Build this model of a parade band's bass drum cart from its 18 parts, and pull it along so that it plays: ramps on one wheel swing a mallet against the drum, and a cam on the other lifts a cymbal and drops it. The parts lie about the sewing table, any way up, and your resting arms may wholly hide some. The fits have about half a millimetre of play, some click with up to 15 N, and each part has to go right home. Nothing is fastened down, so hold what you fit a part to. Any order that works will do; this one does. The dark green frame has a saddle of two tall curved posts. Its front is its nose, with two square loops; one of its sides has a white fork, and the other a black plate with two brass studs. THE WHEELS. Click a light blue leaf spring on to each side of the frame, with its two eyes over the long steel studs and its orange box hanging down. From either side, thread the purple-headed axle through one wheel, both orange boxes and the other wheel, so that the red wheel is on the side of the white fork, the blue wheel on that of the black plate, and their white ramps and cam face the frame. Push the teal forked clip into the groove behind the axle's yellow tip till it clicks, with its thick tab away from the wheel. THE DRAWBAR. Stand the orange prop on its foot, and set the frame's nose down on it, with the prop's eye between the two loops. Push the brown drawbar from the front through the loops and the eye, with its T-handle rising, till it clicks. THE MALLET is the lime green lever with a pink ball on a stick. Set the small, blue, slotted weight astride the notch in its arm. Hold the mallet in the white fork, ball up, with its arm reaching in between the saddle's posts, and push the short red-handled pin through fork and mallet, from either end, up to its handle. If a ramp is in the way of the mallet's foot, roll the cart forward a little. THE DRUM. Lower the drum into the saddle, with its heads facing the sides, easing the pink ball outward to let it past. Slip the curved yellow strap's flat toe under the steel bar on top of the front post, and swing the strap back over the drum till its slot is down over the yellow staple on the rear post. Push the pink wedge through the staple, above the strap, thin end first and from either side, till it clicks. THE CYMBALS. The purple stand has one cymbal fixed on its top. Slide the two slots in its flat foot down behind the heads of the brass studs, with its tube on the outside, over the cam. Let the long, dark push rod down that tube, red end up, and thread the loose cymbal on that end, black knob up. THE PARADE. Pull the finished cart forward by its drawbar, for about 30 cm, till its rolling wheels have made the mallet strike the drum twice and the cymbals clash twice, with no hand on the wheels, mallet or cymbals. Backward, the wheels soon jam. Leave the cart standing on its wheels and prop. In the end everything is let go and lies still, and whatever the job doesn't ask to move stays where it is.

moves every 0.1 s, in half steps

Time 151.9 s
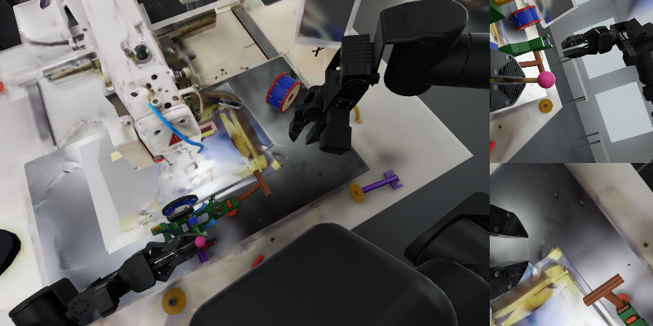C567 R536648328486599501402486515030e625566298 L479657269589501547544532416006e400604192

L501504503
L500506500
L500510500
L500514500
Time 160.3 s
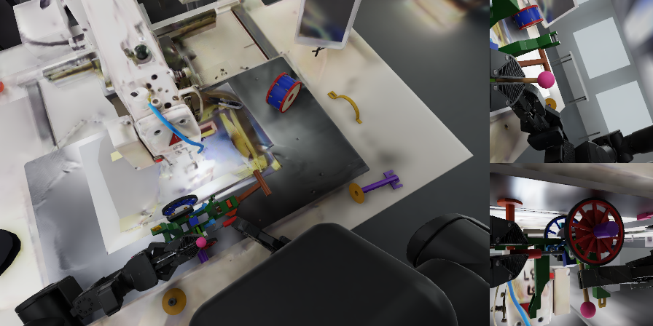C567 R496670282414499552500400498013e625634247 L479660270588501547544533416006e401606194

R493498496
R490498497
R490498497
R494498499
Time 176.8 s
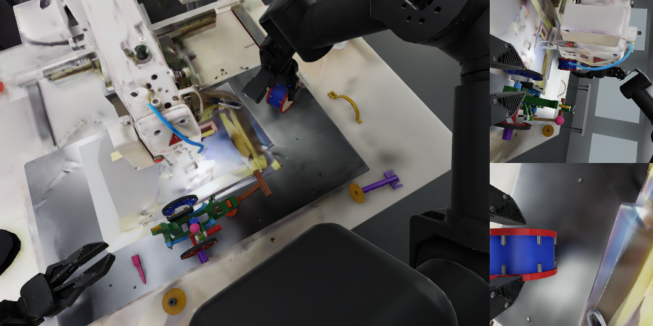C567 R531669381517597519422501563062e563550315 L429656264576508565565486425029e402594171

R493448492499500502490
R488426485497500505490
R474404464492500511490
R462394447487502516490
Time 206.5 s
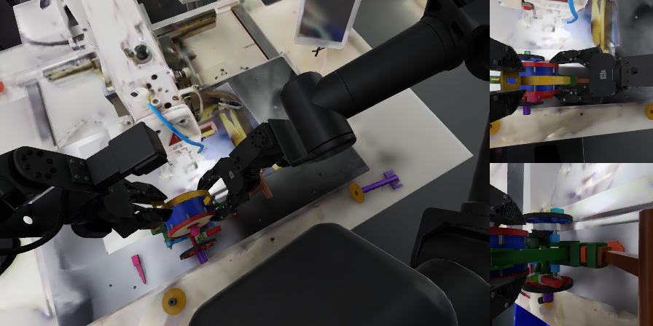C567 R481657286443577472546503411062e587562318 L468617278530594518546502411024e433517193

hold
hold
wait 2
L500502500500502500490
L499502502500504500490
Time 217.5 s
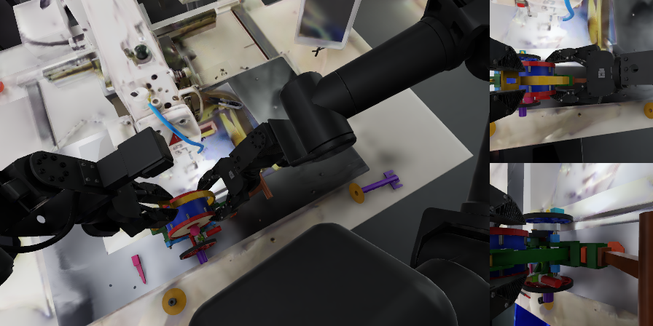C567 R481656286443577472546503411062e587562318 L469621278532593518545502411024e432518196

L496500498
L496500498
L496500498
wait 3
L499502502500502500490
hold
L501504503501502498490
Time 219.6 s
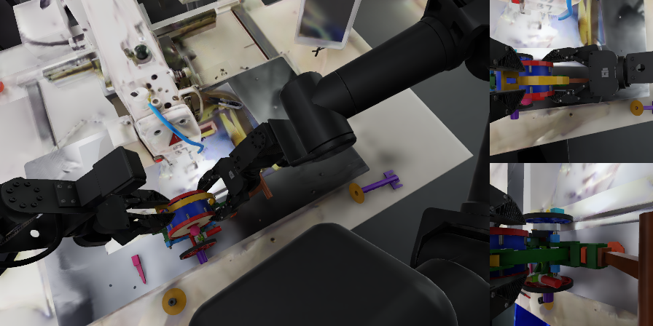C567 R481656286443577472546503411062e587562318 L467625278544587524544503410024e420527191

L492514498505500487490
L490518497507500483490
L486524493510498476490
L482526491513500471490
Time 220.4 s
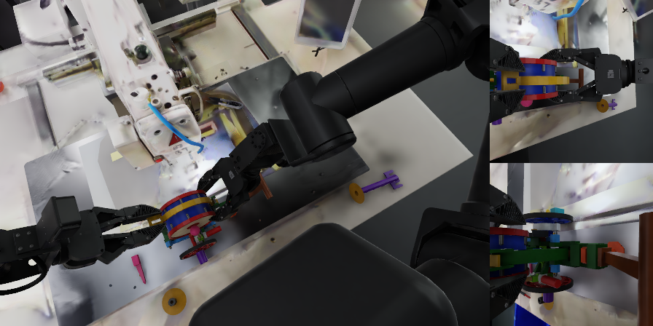C567 R481656286443577472546503411062e587562318 L462634275568564535544503410024e403557176

L490520497510502480490
L491524495507498479490
L493520496507498483490
L495516497505500487490
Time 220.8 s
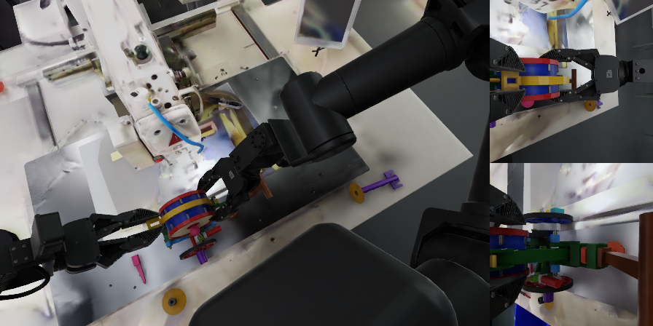C567 R481656286443577472546503411062e587562318 L460637275576553539544503410024e401569172

L495516497504500488490
L495516497506500489490
L495516497506500489490
L496514498503500490490
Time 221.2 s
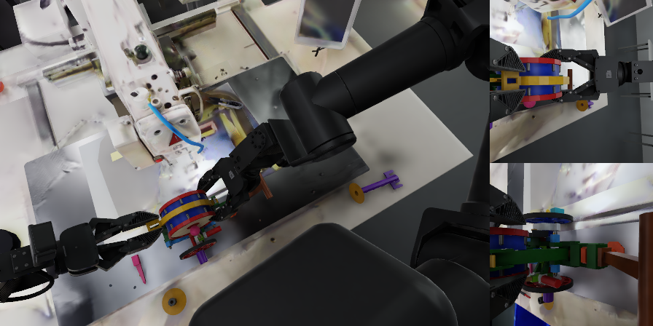C567 R481656286443577472546503411062e587562318 L460640274580545540544503410024e401575171

L496512498502500492490
L498508499
hold
hold
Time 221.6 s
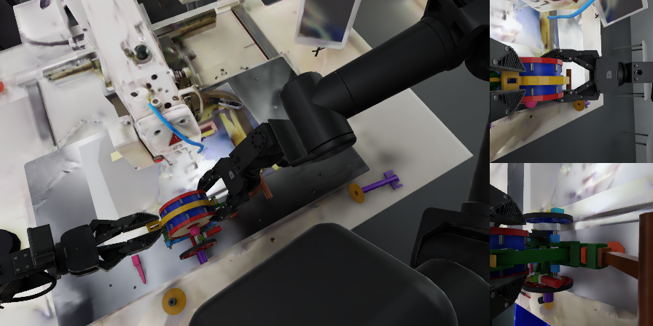C567 R481656286443577472546503411062e587562318 L459641274581543541544502410024e400576172

hold
hold
L499500502
L499502502501500498490
hold
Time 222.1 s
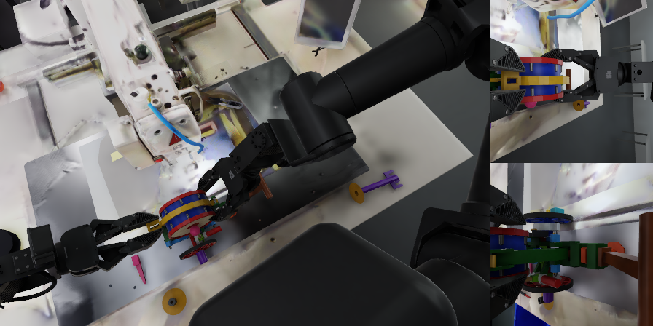C567 R481656286443577472546503411062e587562318 L459641274581542541544502410024e400576173

L498506499503500495490
L497508501504500493490
L497514501503500490490
L497514501504500488490
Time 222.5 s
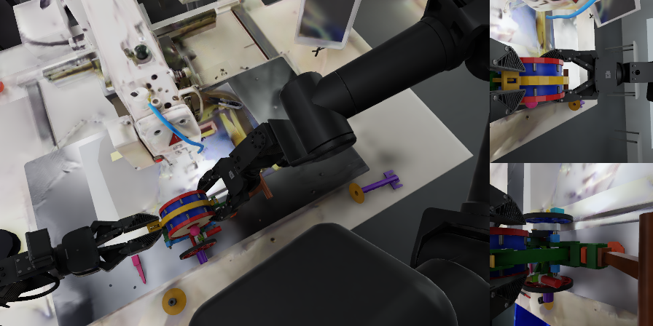C567 R481656286443577472546503411062e587562318 L459643274583537541544502410024e399576175

L498512499505500491490
L498506499
hold
hold
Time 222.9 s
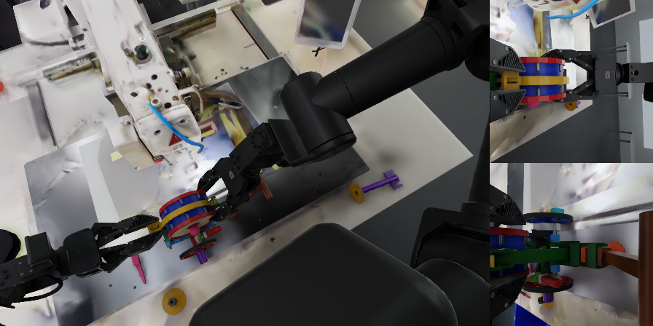C567 R481656286443577472546503411062e587562318 L459644274584534542544502410024e399577178

hold
L500506500503500495490
L500512500505500491490
L500514500503500490490
L500512500503500490490
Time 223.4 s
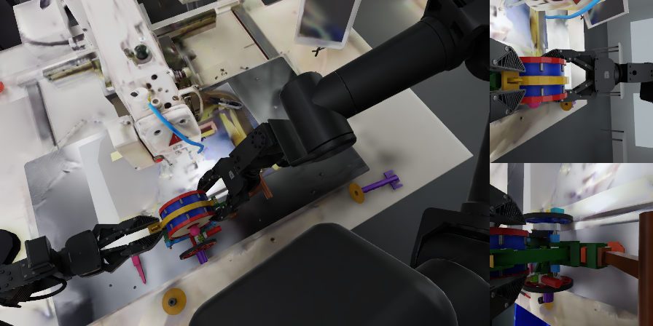C567 R481656286443577472546503411062e587562318 L459645274586528542544502410024e398578182

L500512500503500490490
L500510500502500492490
L500508500503500495490
L500504500
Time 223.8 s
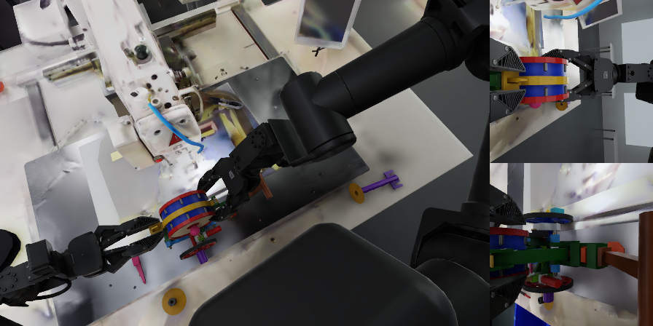C567 R481656286443577472546503411062e587562318 L459647274587523543544502410024e398580185

hold
hold
hold
L500500500500500500514
L500500500500500500510
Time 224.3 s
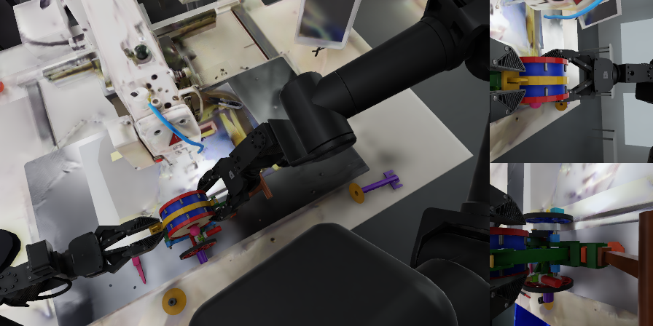C567 R481656286443577472546503411062e587562318 L459647274587523543544502410027e398580185

L500500500500500500508
hold
hold
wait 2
L491498495
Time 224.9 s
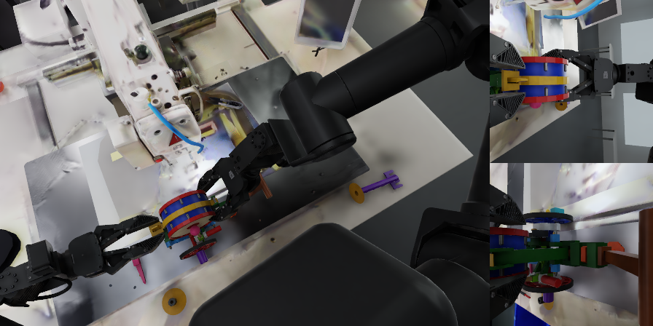C567 R481656286443577472546503411062e587562318 L459647274587523543543502410032e398580185

L481496493
L461492484501500503500
L448490478502504505500
L449500480507514517500
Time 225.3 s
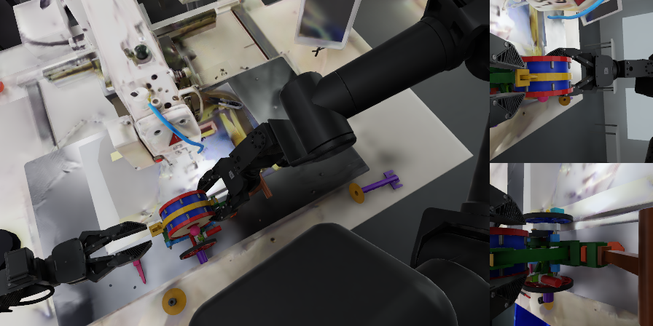C567 R481656286443577472546503411062e587562318 L452646269588526539539504408032e398580182

L456510484512522529500
L468520488515534540514
L474526489516540547514
L478528491519544550511
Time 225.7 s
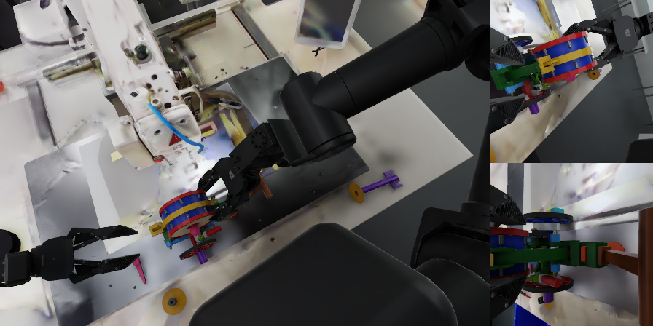C567 R481656286443577472546503411062e587562318 L446651266586545523516519403041e398576187

L477526492520542549500
L478526495520542549500
L479526493518542548500
L480522494519544546500
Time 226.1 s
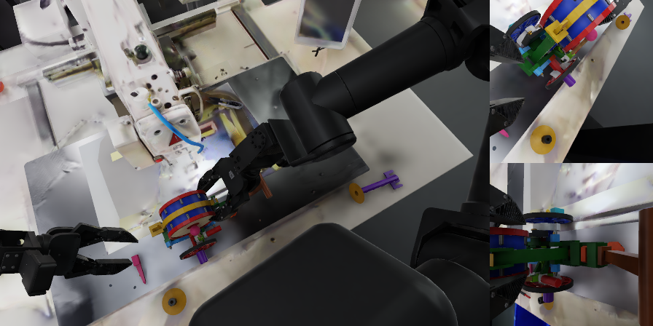C567 R481656286443577472546503411062e587562318 L441659262567575503471530409045e398570194

L480522494518544548500
L480522494518542548500e503482499
L482522495521544547500e504486493
L485522494519544546500
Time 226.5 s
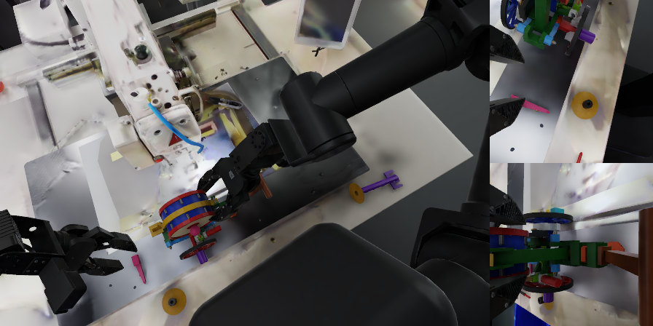C567 R481656286443577472546503411062e587562318 L435665260536593497434523428045e399566195

L486522493519544546500
L486524493519542546500
L489526492518540543500
L494532495513530532500
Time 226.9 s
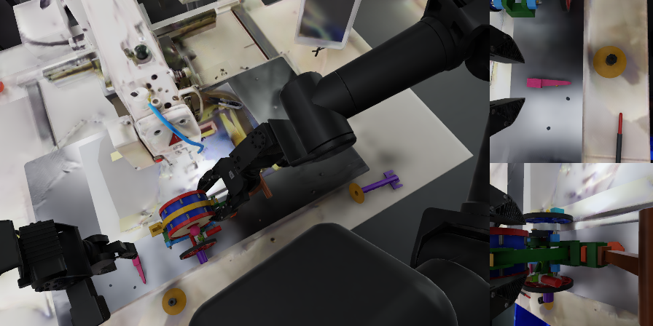C567 R481656286443577472546503411062e587562318 L431671259504600504412505453045e399564194

L498538495508522520500
L498536495502512510500
L505530496
L501516498
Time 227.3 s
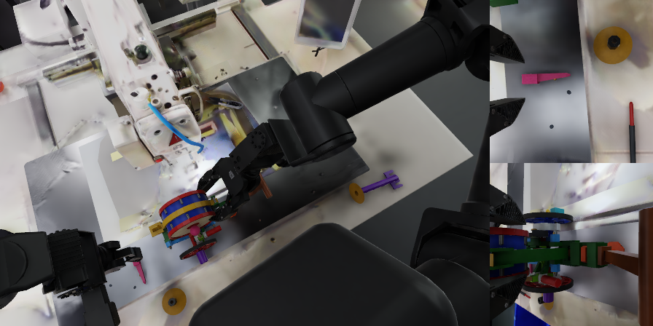C567 R481656286443577472546503411062e587562318 L431677258497600506408500460045e399565196

L501506498
hold
hold
L499508502502498501488
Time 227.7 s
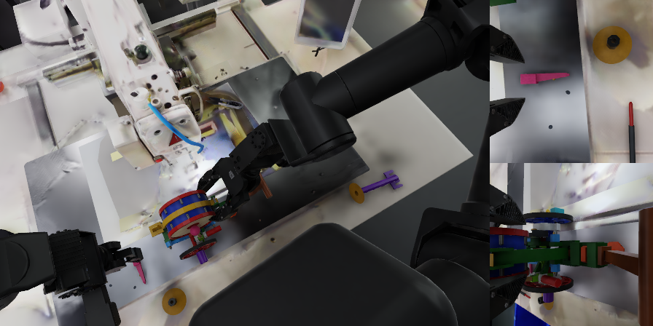C567 R481656286443577472546503411062e587562318 L431678259497600506408500460044e399566197

L501514503500498500488
L504526502498498499491
L500534504
L500536504
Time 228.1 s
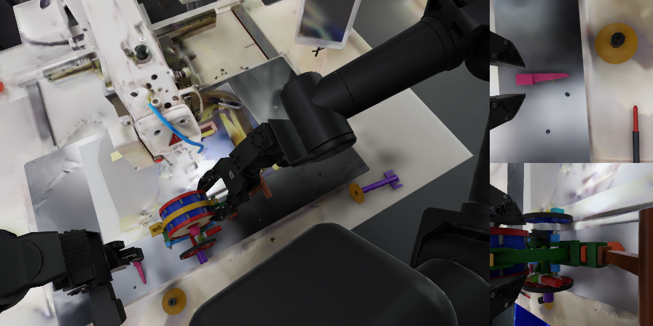C567 R481656286443577472546503411062e587562318 L431682259497600506409500459035e399567200

L501534503500498500500
L501530503
L502528501
L499520502
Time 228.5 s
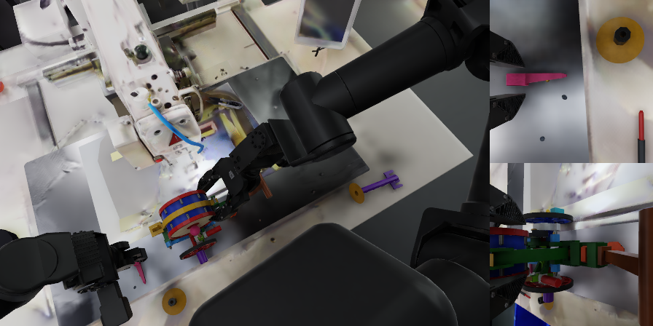C567 R481656286443577472546503411062e587562318 L431689259497600505409500458035e399569203

L499514502
L499506502
hold
L501500503501500498465
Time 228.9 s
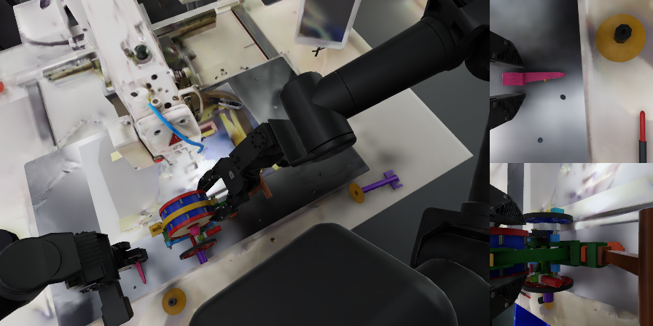C567 R481656286443577472546503411062e587562318 L431690259497600505409499458035e399570204

L501500503501500498465
L499500502500500500475
L500500500500500500486
L500500500500500500486
L500500500500500500486
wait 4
L500488500
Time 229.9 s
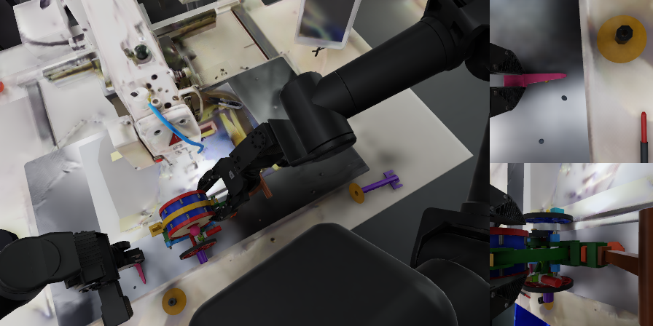C567 R481656286443577472546503411062e587562318 L431690260497600506409500458015e399570204

L500478500
L502458501495494497490
L503444499489488494490
L502440505480474490490
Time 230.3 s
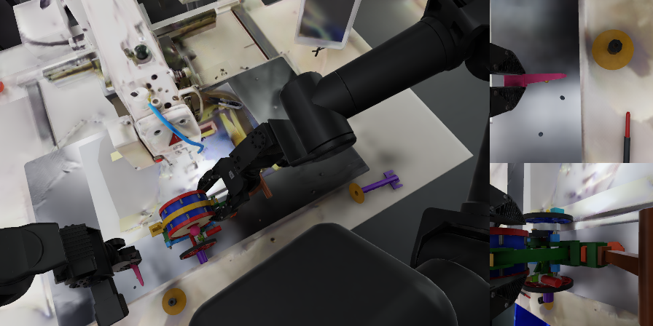C567 R481656286443577472546503411062e587562318 L432683258500600500411500454015e399567202

L507442504470464484490
L506448505464458483490
L504452505460454481490
L506456501460452481490
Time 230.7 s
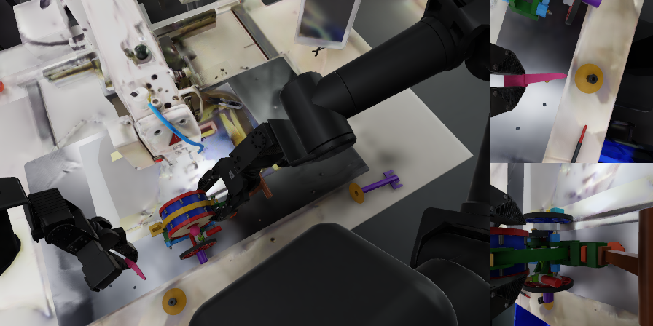C567 R481656286443577472546503411062e587562318 L435671258520594474432494427015e402563211

L507458499458452481490
L509460496456452480490
L511462497456452480490
L517466493456452480490
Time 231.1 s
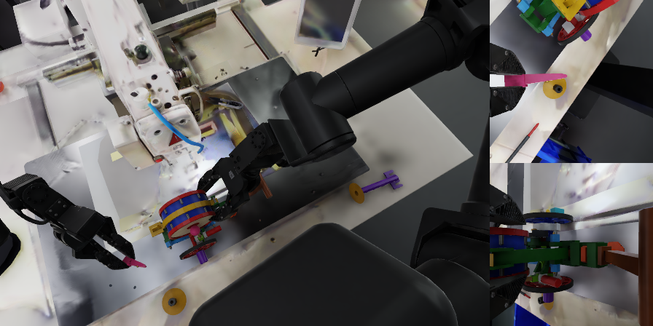C567 R481656286443577472546503411062e587562318 L438662257546578458459476412015e403565216

L524470492456452480490
L531476489456452481490
L536480487456452480490
L540480485456452480490
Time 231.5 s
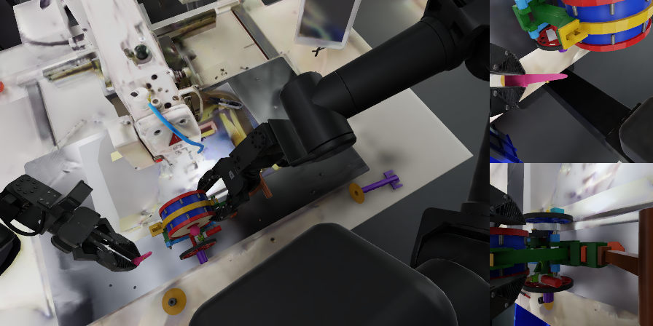C567 R481656286443577472546503411062e587562318 L445656255572555458486452413015e402567216

L540482485456452480490
L540480485457452478490
L540480485457452478490
L541480485456452477490
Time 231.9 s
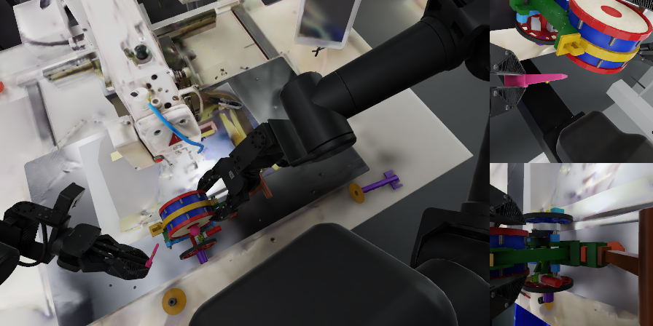C567 R481656286443577472546503411062e587562318 L454652253591531473504427431015e400570211

L540478487457452478490
L539478486456452480490
L538476488457452478490
L537472490457452478490e491512421
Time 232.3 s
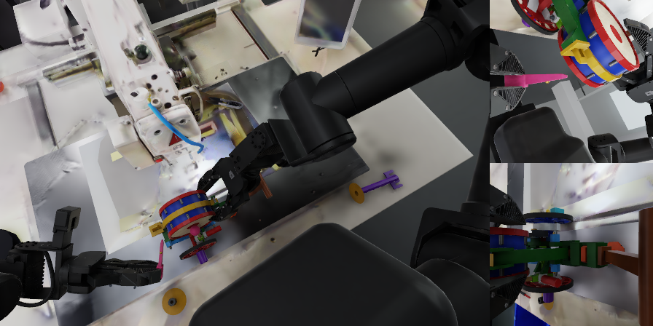C567 R481656286443577472546503411062e587562318 L461648251599513497511411457015e398571202

L537472490457452478490e495514405
L531468496462454478490
L528470499463456481490
L512482511472466485490
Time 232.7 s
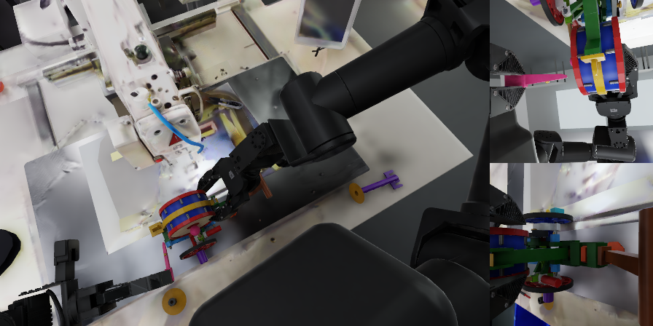C567 R481656286443577472546503411062e587562318 L467643250595503531505400492015e398574183

L502494522483478489490
L494506524493490496490
L493514519
L493506514
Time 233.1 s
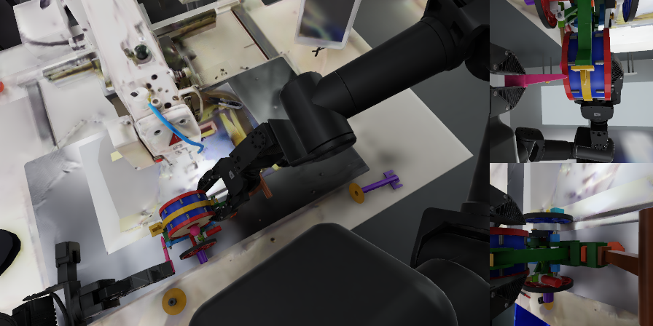C567 R481656286443577472546503411062e587562318 L467644254593502537503400498015e398575183

L497502505
hold
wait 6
L499500502501494498490
L500500504501490498490
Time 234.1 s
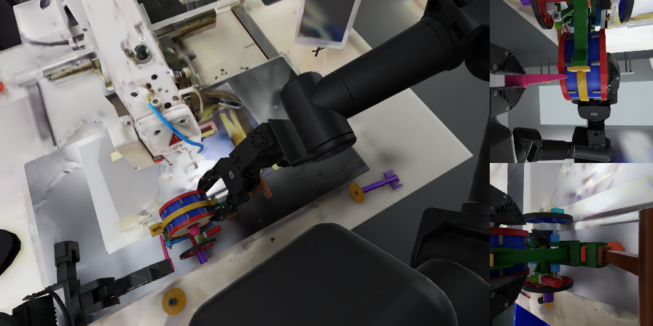C567 R481656286443577472546503411062e587562318 L466644255592501540502400497015e398575182

L501502503498488499490
L501500503498488499490
L499500502499492497490
L499498502
